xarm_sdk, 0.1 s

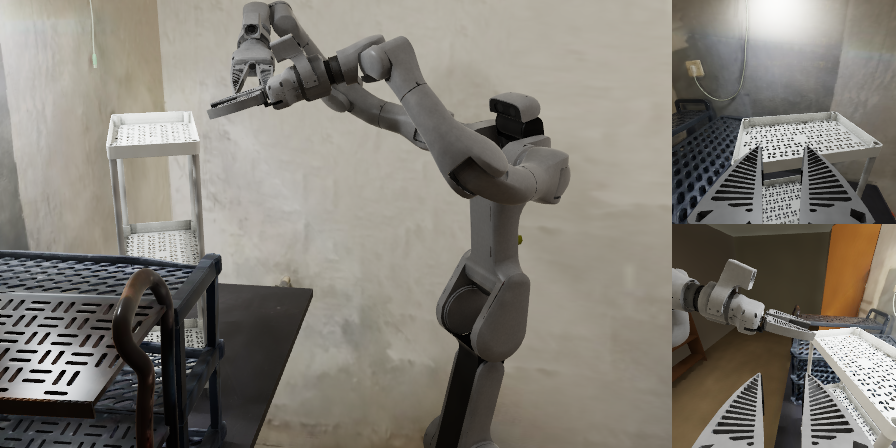R 337 -155 632, 36 85 -38, 92 -39 0, 54. L 458 -18 629, 87 -37 -31, -39 -92 0, 54. Base. Camera 922 1549 969, -40 -85 -34, -91 42 0
right.set_servo_cartesian([336.6, -154.7, 631.5, -179.9, -67.7, 66.7])
right.set_gripper_position(382)
left.set_servo_cartesian([457.5, -17.9, 629.4, 179.4, -71.9, -22.5])
left.set_gripper_position(383)
base.move(0.0, 0.0, 0.0)

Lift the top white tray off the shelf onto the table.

right.set_servo_cartesian([336.7, -154.7, 631.4, -179.7, -67.7, 66.5])
right.set_gripper_position(378)
left.set_servo_cartesian([457.5, -17.8, 629.5, 179.6, -71.9, -22.6])
left.set_gripper_position(377)
base.move(9.6, -3.8, 0.8)
